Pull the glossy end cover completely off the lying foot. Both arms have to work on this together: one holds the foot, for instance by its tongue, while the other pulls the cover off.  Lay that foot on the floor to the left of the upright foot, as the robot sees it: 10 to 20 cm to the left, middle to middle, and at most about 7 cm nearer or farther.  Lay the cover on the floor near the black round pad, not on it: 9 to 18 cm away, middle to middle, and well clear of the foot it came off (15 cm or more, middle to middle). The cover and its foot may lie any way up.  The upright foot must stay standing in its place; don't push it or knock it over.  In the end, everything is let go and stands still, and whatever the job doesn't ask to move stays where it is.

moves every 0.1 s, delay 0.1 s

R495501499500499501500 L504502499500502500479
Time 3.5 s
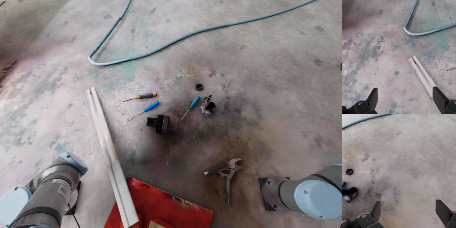C567 R640589321500588548600500501088 L359589319498588548600502501088

R491503499500499502500 L507504499500504501479
R477507497499497505500 L518511498501509502479
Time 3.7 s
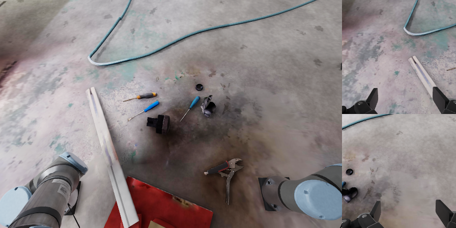C567 R639589321499588548600500501088 L359589319498588548600502500088

R465511496499495507500 L527517496501513503490
R448517494499492511500 L542527494502521504491
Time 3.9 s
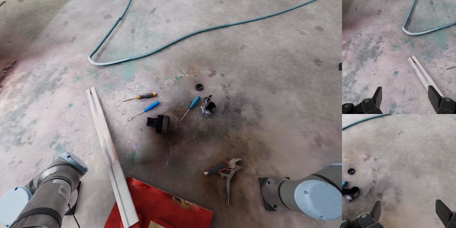C567 R636590321497588547600502502088 L361590319499588548600503497066

R435521492498490513500 L554534492502527505500
R425524491498488515500 L570544490503534507500
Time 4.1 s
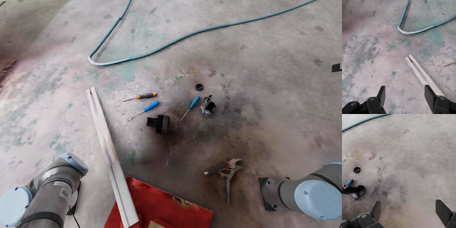C567 R630592320491588547600507506088 L366593318502587549599505488067

R419525489498487517500 L582551488503540508500
R417526489498487517500 L592557487504545509500
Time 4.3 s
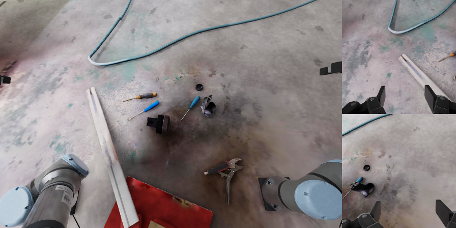C567 R621595319483588545599513511088 L375599317507587549596508474067

R415526488498487518500 L597561485504548510500
R415527488498487518500 L601564484504550510500
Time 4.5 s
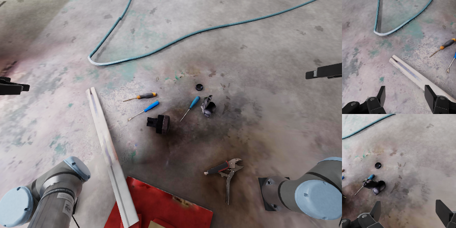C567 R611598318474586543597521516088 L386606316513587548589512456067

R414527488498487518500 L602565483504551510500
R414527488498487518500 L603565483504551510500
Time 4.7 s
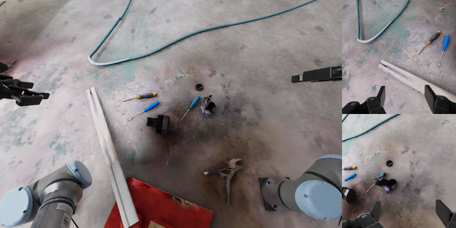C567 R600601316466584541594528521088 L398613314519586547577516439067

R414527488497487518500 L603566482504551510500
R414527488497487517500 L603567483504551510500
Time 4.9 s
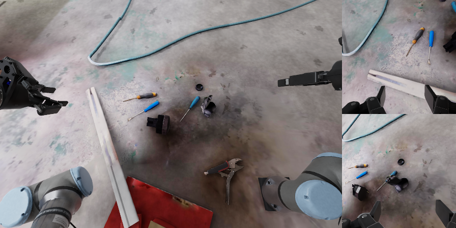C567 R590605315457582539590535526088 L410621312525587543562520424067

R414527488497487517500 L603568483504550510500
R414527487497487517500 L601570484504548510500
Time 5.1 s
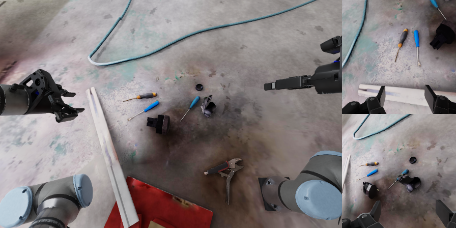C567 R580608314449579535586542530088 L422629311530587539544524413067

R415527487498486518500 L600573485504547509500
R415527487498486518500 L594575489504542509500
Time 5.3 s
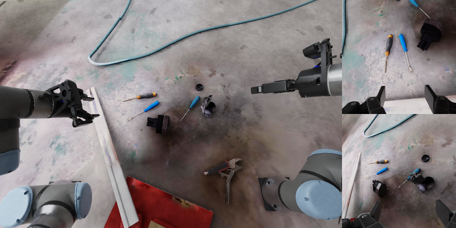C567 R569611313442575531581548534088 L434637309534588534524527407067

R415527487498486518500 L589577491503538508500
R417526487498487517500 L577576495503531506500
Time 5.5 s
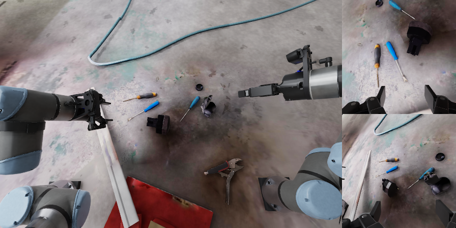C567 R559614311435571527575554538088 L446646308536589529507529404067

R420525488498488517500 L568574498502525505500
R429523489498489515500 L554566501501518503500
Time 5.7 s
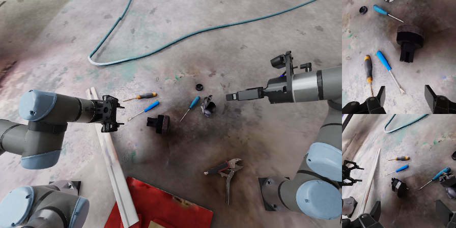C567 R549617310428566523569560542088 L455655308538589525494530405067

R438520490498490513500 L543559504501513503500
R453516492498492510500 L530546504501508502500
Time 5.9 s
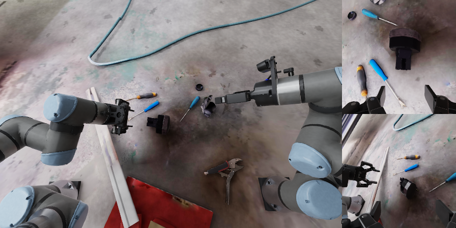C567 R540620309423561519563564544088 L461663308538590523487530406067

R465512494499494507500 L521535504500505501500
R478508496499496504500 L513523503
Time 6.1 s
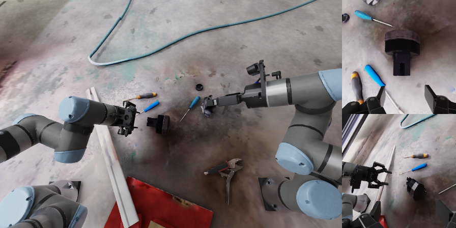C567 R535622308420558516559567546088 L465668309538590522484530406067

R487504498499498503500 L507514501
R493502499 L504508501
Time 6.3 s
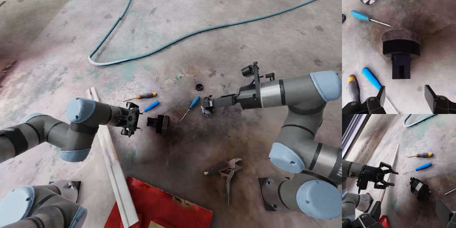C567 R533622308419557515557568546088 L466671309538590522483530406067

R497501499 L502504500
L501502500
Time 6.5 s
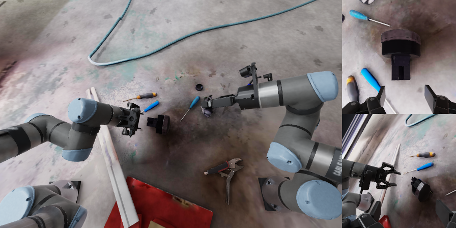C567 R532623308419557514556569546088 L466672309538590521482530406067

hold
hold
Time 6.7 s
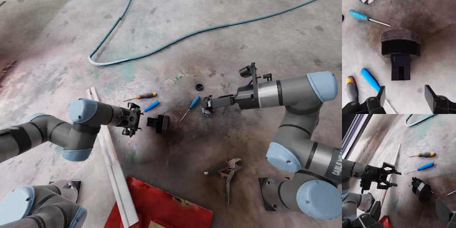C567 R532623308419556514556569546088 L466672309538590521482530406067

hold
hold
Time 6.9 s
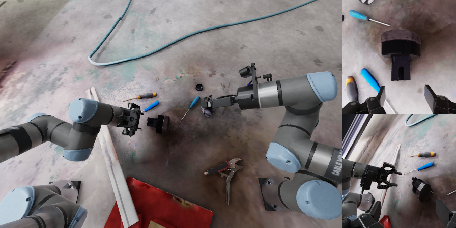C567 R532623307419556514556569546088 L466672309538590521482530406067

hold
L502504502
L504509504
L510522509
L516534514
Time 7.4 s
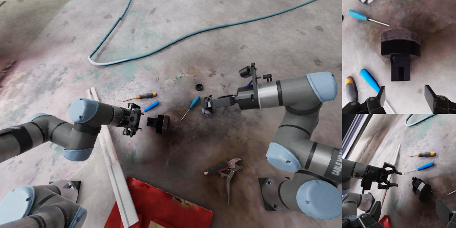C567 R532623307419556514556569546088 L467673310538590521482530406067

L521544517
L524551519
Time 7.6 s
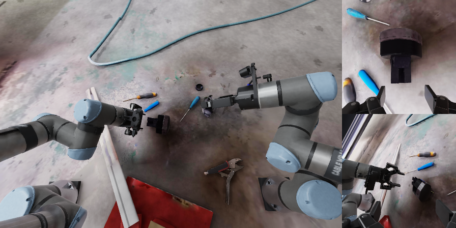C567 R532623307419556514556569546088 L469678311538590521482530406067

L522548516
L519543514
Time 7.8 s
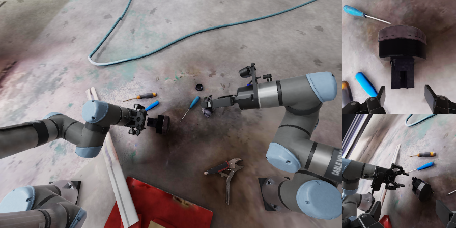C567 R532623307419557514556569546088 L472684313538590521482530406067

L515534510
L511527508
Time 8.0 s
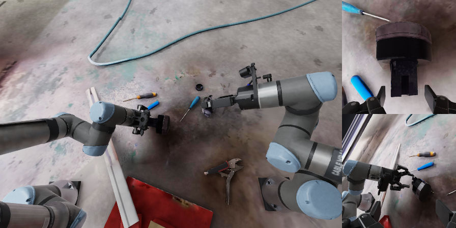C567 R532623307419557514556569546088 L474689315538590521482530406067

L508517506
L505510504
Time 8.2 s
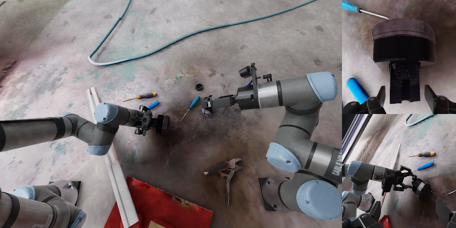C567 R532623307419557514556569546088 L475692315538590521482530406067

L503505503501500500460
L502502502501500500460
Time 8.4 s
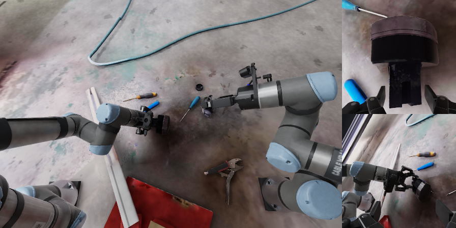C567 R532623307419557514556569546088 L476693316538590521482530406067

L501501502501500500460
L501500501
